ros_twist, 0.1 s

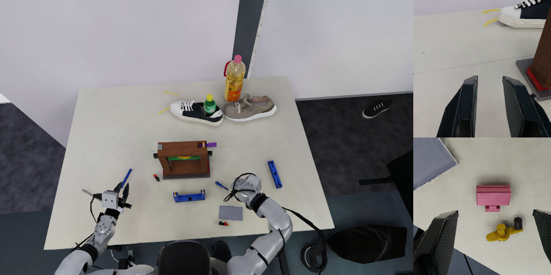R 260 -247 49, -12 -15 -98, 80 -59 -1, 61. L 320 252 151, 96 -20 -20, -21 -98 -3, 21. Camera 36 -40 1035, 47 -3 -88, -5 -100 1

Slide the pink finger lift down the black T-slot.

right_twist: {linear: {x: -0.010, y: -0.014, z: -0.077}, angular: {x: 0.03, y: -0.08, z: 0.01}}
right_gripper: {position: 0.057}
left_twist: {linear: {x: 0.000, y: 0.000, z: 0.000}, angular: {x: 0.00, y: 0.00, z: 0.00}}
left_gripper: {position: 0.020}
